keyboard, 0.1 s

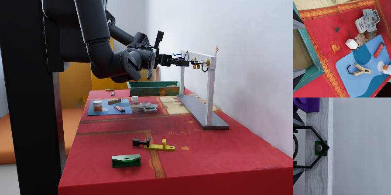R 186 121 1166, 98 16 8, 8 0 -100, 66. L -28 233 1401, -14 79 -59, -96 4 28, 69. Camera 334, 0 24 97, 100 0 0

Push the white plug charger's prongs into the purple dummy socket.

R> a6 r2 s1 j1 x40 L> a1 r1 s12 i2 e3 l2 x7
